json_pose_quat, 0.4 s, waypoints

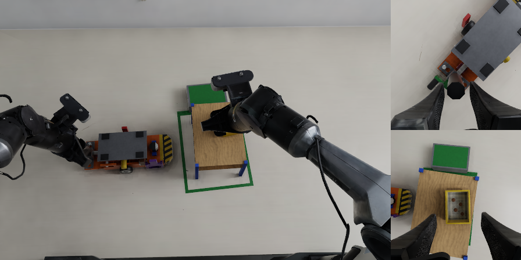R 328 -92 169, 36 8 -93, 22 -98 0, 64. L 298 278 101, 18 -19 -97, -68 -73 1, 37. Camera 3 3 850, 41 -1 -91, -2 -100 0
{"right": {"position": [0.328, -0.092, 0.169], "rotation": [0.018, -0.976, -0.108, -0.188], "gripper": 0.064}, "left": {"position": [0.298, 0.278, 0.101], "rotation": [0.055, 0.923, -0.361, 0.120], "gripper": 0.037}}

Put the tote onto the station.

{"right": {"position": [0.328, -0.093, 0.168], "rotation": [0.014, -0.976, -0.109, -0.186], "gripper": 0.065}, "left": {"position": [0.298, 0.281, 0.115], "rotation": [0.051, 0.924, -0.358, 0.126]}}
